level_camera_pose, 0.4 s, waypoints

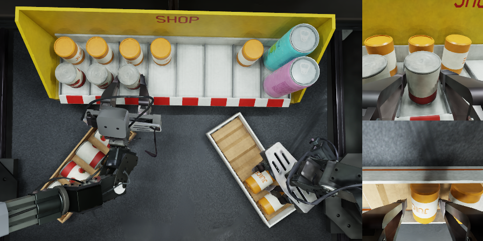R 214 669 -106, -22 96 -16, 55 -1 -83, 49. L -92 579 117, 10 26 96, 100 -3 -9, 40. Camera 708, 3 100 5, 100 -3 0
R553667223478596484555499417049 L477645279510526596600497491040

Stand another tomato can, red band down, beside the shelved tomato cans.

R554669223479597484555498416028 L477646278509526596600499491053
